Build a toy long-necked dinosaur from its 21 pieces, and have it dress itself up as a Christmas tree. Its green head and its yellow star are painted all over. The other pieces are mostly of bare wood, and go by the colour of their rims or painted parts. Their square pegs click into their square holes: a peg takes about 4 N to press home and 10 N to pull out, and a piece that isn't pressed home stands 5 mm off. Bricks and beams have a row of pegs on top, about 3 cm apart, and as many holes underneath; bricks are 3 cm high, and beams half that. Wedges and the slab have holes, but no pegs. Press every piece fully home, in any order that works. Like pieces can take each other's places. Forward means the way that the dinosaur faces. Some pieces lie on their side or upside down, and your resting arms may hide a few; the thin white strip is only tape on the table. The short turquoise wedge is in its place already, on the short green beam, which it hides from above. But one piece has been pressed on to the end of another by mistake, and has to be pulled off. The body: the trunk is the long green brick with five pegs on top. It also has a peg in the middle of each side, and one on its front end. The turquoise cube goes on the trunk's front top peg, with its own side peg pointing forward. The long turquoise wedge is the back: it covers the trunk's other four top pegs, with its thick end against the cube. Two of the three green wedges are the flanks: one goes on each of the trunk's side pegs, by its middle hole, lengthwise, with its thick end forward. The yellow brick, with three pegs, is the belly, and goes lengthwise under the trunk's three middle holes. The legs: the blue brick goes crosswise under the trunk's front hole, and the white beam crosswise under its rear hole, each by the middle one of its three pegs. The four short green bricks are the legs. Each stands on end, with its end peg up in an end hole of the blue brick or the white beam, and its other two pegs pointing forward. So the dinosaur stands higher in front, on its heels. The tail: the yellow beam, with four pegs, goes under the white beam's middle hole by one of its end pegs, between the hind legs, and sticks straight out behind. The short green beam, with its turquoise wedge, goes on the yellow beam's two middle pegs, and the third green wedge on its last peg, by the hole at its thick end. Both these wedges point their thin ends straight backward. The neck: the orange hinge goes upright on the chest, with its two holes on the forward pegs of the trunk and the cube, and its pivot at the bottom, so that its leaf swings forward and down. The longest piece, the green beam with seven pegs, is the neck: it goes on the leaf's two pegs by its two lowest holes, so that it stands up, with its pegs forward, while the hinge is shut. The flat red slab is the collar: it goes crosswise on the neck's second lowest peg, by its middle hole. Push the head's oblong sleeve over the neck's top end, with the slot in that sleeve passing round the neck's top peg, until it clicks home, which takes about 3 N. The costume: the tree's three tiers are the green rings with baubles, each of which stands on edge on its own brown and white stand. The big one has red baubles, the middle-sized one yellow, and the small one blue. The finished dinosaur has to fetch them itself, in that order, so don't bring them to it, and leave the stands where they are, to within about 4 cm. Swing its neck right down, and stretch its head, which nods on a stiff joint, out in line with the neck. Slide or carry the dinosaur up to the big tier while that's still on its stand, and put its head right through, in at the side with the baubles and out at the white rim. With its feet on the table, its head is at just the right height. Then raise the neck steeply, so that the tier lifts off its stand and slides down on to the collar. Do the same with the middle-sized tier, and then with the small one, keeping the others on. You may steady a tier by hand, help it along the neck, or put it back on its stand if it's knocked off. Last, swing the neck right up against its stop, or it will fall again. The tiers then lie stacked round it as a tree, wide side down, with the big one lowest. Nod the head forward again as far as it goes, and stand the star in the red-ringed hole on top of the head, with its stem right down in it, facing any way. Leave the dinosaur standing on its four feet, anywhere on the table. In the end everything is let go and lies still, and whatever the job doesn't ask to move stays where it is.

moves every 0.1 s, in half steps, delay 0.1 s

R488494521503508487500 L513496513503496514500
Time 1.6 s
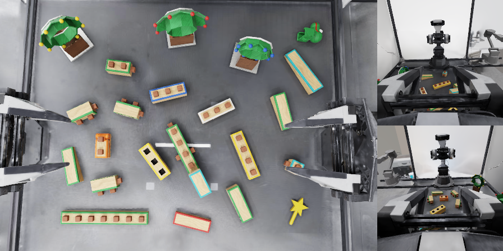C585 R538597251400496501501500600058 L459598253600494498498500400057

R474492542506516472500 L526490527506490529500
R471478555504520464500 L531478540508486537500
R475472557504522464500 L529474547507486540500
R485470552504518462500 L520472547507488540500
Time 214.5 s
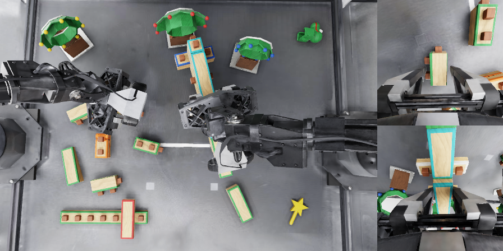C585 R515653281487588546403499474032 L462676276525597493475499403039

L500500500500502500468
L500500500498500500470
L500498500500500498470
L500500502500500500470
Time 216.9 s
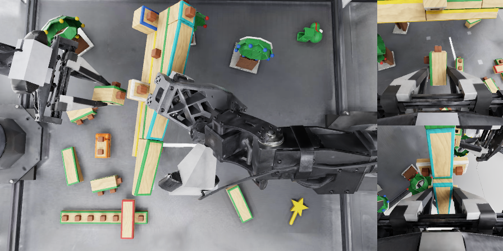C585 R493611278448566555425435508032 L463631277579560486484498401031

R495484507499502506490 L509462504494494483490
R495484507499502506490 L511464504497496484490
R495484505499502506490 L511466506497496486490
R495486507 L513470505498496490490
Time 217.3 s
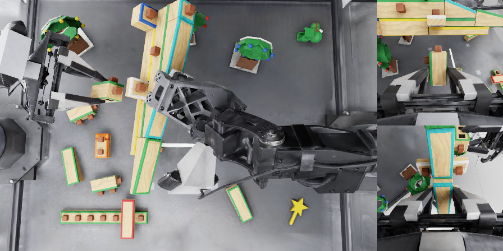C585 R493610279448565555426433508032 L464624277585550487487497401031

R498490502 L516476507499498494490
R499496504 L519474504
R500496502 L521474504
L522476499
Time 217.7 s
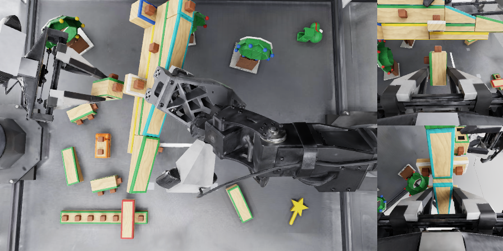C585 R492609279447564555427432508032 L465621277586549488488497401031

L521480502
L521480502
L517482502
L511486504
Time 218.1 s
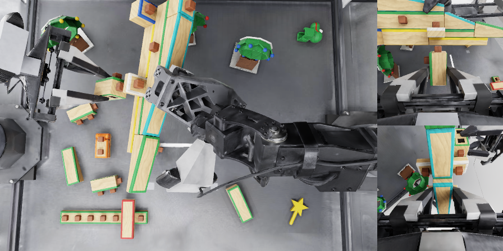C585 R492608280447564555427432508032 L467619277586549488488497401031

L509490502
L509490502
L509490502
L509490502
L508490500
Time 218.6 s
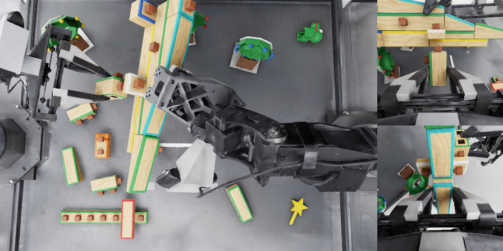C585 R492608280447564555427432508032 L468619277587549488488497401031

L506494501
hold
hold
hold
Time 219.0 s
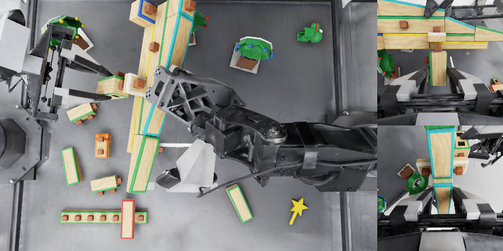C585 R492608280447564555427432508032 L468618277587548488488497401031

hold
R498500500 L504502501
R496498501500500502490 L510506500502500500490
L512504499
L510500498
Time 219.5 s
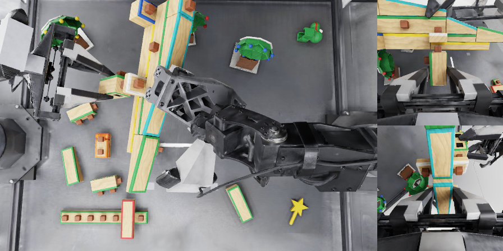C585 R492608280447564555427432509032 L469619278587548488488496401031

L506494499
L504494499
hold
hold
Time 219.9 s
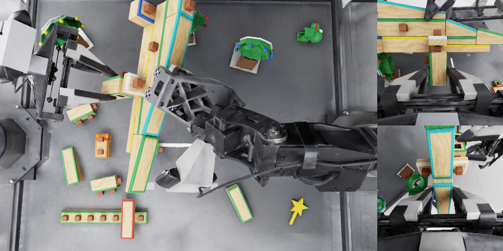C585 R492608280446564555428432508032 L471618277587548488488497401031

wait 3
L502498502
L503496505500496502490
L503496503
R500502500500498500490 L500498502
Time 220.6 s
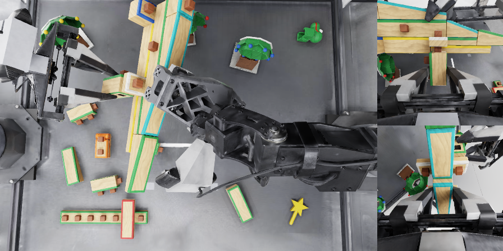C585 R492608280446564556428432508032 L471618278587548490490497401031

R496500499 L500498498502502500490
R495498497 L499498496504504499490
R497500497 L501498494
R498502498 L500498492504506499490
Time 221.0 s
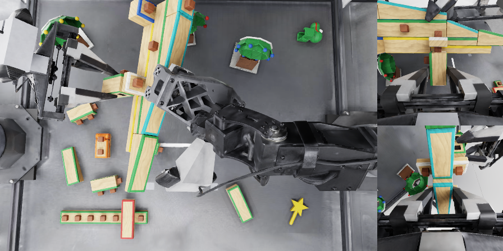C585 R492608280446564555428432508032 L471618278587549490489498401031

R500504500500500498490 L501498494502504500490
R504506499 L501494496500502498490
R502506500 L502494500498498498490
R502508500499500496490 L502494502497496497490
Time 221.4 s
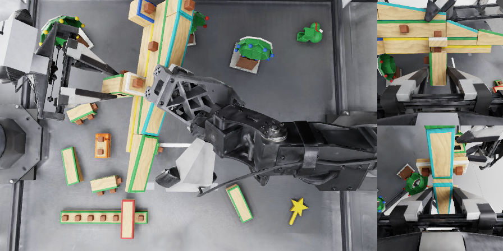C585 R492608280446564555428432509032 L471618278587549489489498401031

R500506498 L502494500500498498490
R498504498500498498490 L502496498502502498490
R498506498 L503492497
R497510497 L506486499
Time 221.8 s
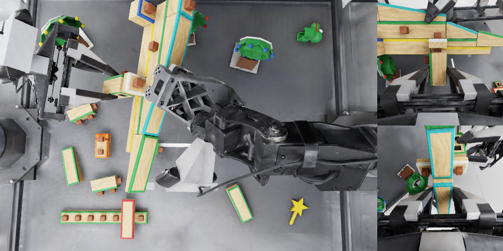C585 R492608280446564555428432509032 L472617277587548489489498401031

R500510498 L506486499
R500512498 L508486498500500498490
R499518496 L510480498
R499520496499500494490 L512478497499500494490
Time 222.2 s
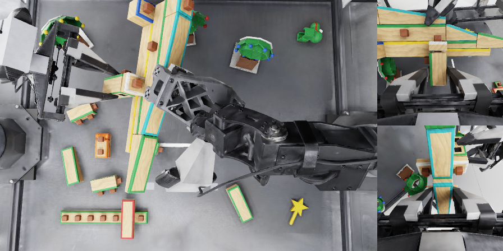C585 R492608280446563555428431508032 L472616277587548489489498401031

R499522496499498494490 L511480495
R499528494498498492490 L511478495499500494490
R498534492498498490490 L511472495500500492490
R500500500500500500490 L500500500500500500490
hold
hold
hold
R500502500 L500500500
L498502500
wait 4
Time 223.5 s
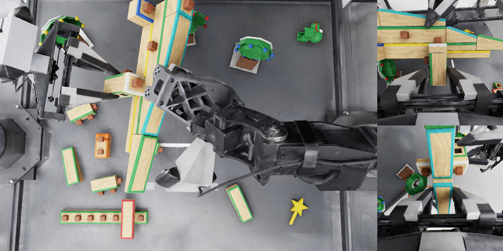C585 R492608280446564555428431508032 L472615277587548489489498401031

L498504500
hold
hold
hold
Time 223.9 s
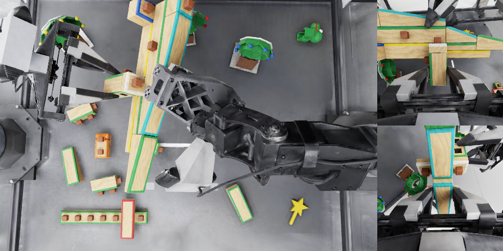C585 R492608280446564555428431509032 L472615277587548489489498401031

L498502500500500502514
L498502500500500502511
L498502500500500502509
hold
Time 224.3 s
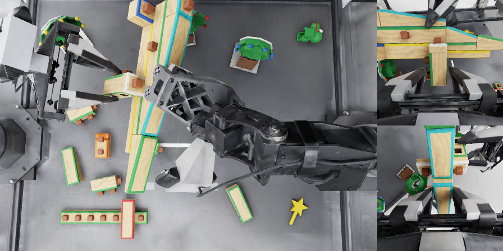C585 R492608280446564555428431509032 L472615277587548489488498401041

hold
hold
hold
hold
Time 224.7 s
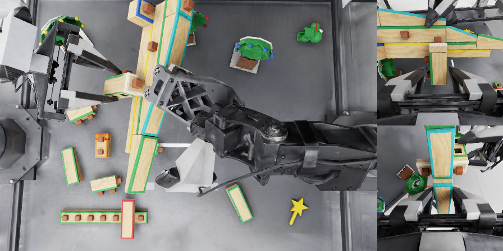C585 R492608280446564555428431509032 L472616277587548489489498401041

L476488503
L454474504
L438484505497496505500
L435502504496492511500
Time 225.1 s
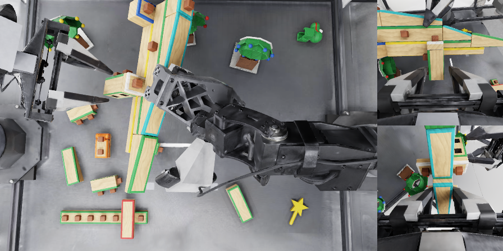C585 R492608280446564555428431509032 L466612277587549489488498401041

L440530497494488522500
L443552492494486528500
L445568494494484530500
L444576496495480532500
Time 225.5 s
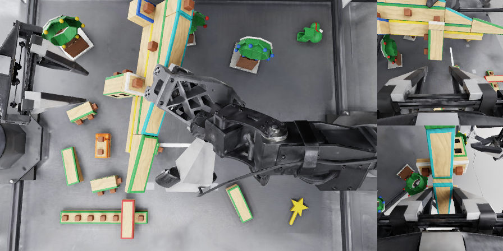C585 R492608280446564555428431509032 L456618277580560495498493400041

L460558494497486525500
L464558494499486525500
L460568496500484527500
L469558497501488522500
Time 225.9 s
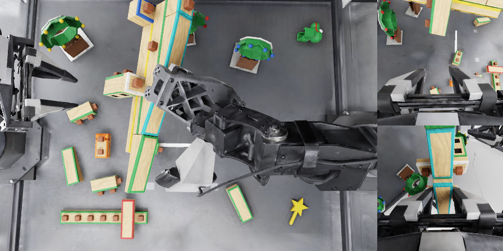C585 R492608280446564555428431509032 L448628276569572502511492401041

L466562495499488525500
L462570494498484529500
L468560493499488523500
L470562492497490523500
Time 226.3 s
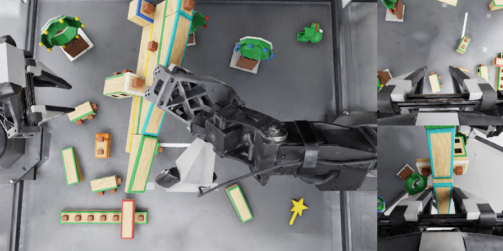C585 R492608280446564555428431509032 L443636275559580506521492403041

L466572493494486528500
L472562492493490524500
L469566490496490528500
L463576492494486530500
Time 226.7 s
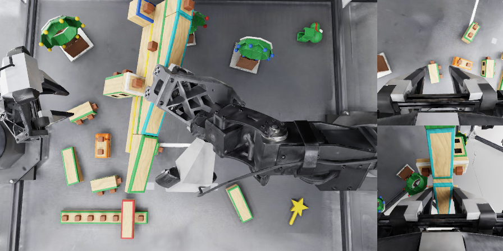C585 R492608280446564555428431508032 L437646274547588508532492406041

L469564490495490526500
L470560494497492523500
L469558497499490523500
L471558496501492522500
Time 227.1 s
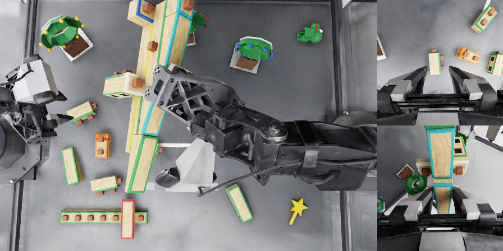C585 R492608280446564555428431508032 L432656273533594509541494409041

L479542496501496516500
L485536499500500510500
L492536500500500508500
L492536502500500508500
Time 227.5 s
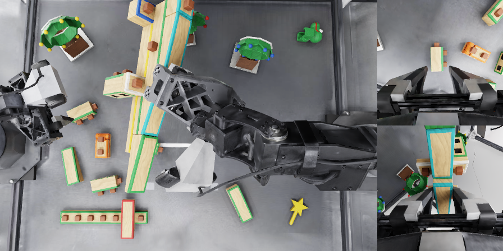C585 R492608280446564555428431508032 L430661273527596510543497410041

L494532499501500506500
L494530499
L493528497501502504500
L491528498499500506500
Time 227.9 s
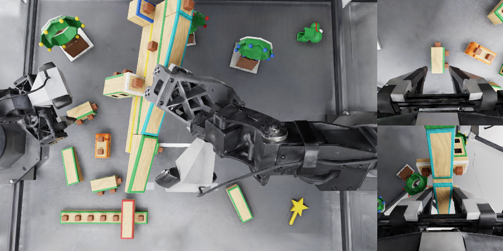C585 R492608280446564555428431508032 L430665273526596511544498410041

L492528500499500506500
L492522500
L493516497
L491512498
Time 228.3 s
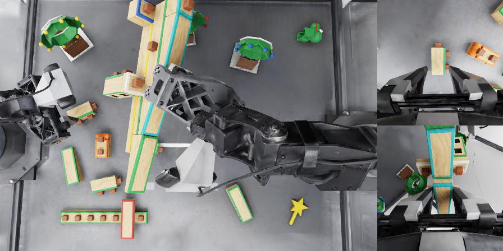C585 R492608280446564555428431508032 L430667273525596511545499411041

L491512498
L491512498
L491510498
L493508497
L496506499
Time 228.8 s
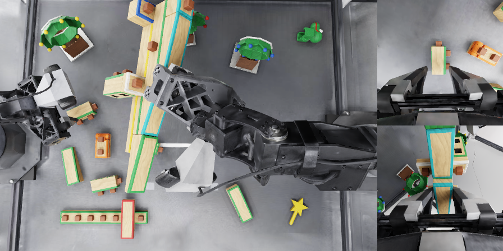C585 R492608280446564555428431508032 L429668273523597511545499411041

hold
hold
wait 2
L502506500
L504514501
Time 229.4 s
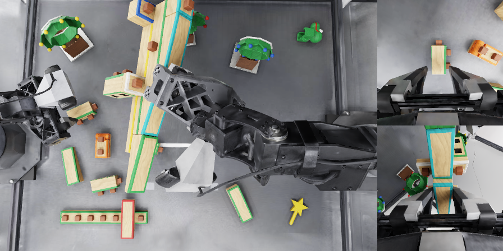C585 R492608280446564555428431508032 L429668273523597511545499411041

L506520501
L509520502
L506518501
L506518501
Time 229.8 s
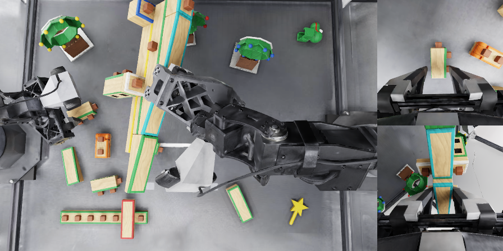C585 R492608280446564555428431508032 L430672273523597511544499410041

L504514501
L506512501
L506514501502500500500
L504514501
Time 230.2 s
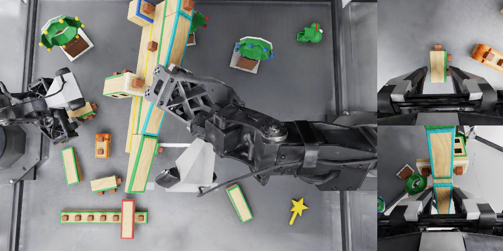C585 R492608280446564555428431508032 L431674274523597511544500410041

L500508500
hold
hold
hold
